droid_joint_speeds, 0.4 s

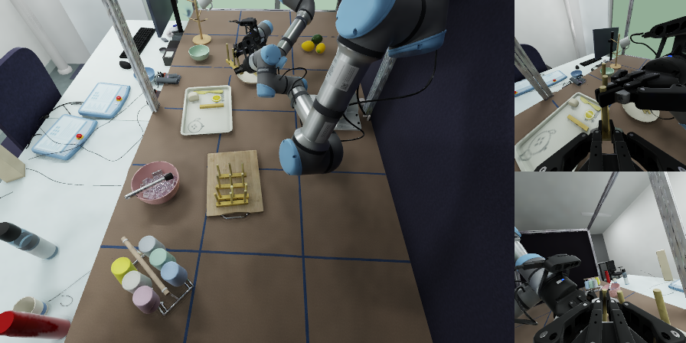R joints 32 -57 77 23 87 35, 507 -37 317, 43 90 5, 88 -41 -24, 9. L joints -29 -126 -98 -136 -89 -26, 495 -24 245, 48 -61 -63, -79 -62 0, 18. Camera 357 1109 1015, 3 -57 -82, -100 -4 -1

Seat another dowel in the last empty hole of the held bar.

[-0.02, -0.03, 0.09, -0.12, 0.02, -0.29, 1.00, 0.00, 0.00, 0.00, 0.00, 0.00, 0.00, 1.00]
